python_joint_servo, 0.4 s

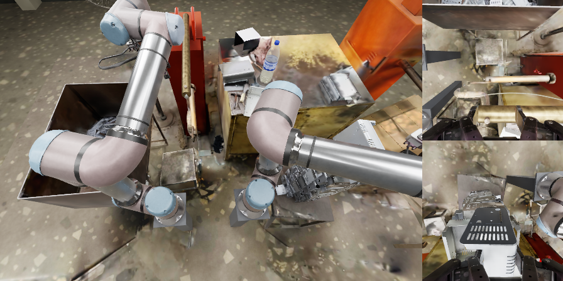R joints -31 -101 84 -56 -74 -118, 17 -586 432, 38 9 -92, 6 99 12, 51. L joints 73 -90 72 -75 -99 73, 490 152 466, 1 -18 -98, 100 0 1, 62. Camera -181 8 1013, 50 -3 -87, -7 -100 0
right.servo_j([-0.542, -1.770, 1.469, -0.983, -1.295, -2.052])
right.gripper.move(0.051)
left.servo_j([1.266, -1.576, 1.254, -1.312, -1.732, 1.273])
left.gripper.move(0.062)

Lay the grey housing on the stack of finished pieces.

right.servo_j([-0.369, -1.119, 0.861, -0.424, -1.423, -1.763])
right.gripper.move(0.010)
left.gripper.move(0.088)
